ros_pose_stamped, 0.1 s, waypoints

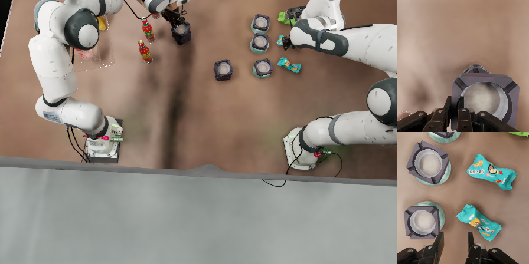R 432 -400 182, 0 0 -100, 25 -97 0, 36. L 578 191 92, 2 0 -100, -33 -94 0, 12. Camera -202 12 1210, 18 1 -98, 6 -100 0
right_pose: {position: {x: 0.4318, y: -0.3999, z: 0.1816}, orientation: {x: 0.992, y: 0.126, z: 0.000, w: 0.001}}
right_gripper: {position: 0.0356}
left_pose: {position: {x: 0.5782, y: 0.1907, z: 0.0925}, orientation: {x: 0.986, y: -0.168, z: 0.011, w: 0.000}}
left_gripper: {position: 0.0120}

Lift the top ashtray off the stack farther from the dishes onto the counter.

right_pose: {position: {x: 0.4313, y: -0.4001, z: 0.1810}, orientation: {x: 0.992, y: 0.125, z: -0.002, w: 0.005}}
right_gripper: {position: 0.0349}
left_pose: {position: {x: 0.5680, y: 0.1941, z: 0.1285}, orientation: {x: 0.986, y: -0.166, z: 0.002, w: 0.003}}
left_gripper: {position: 0.0002}
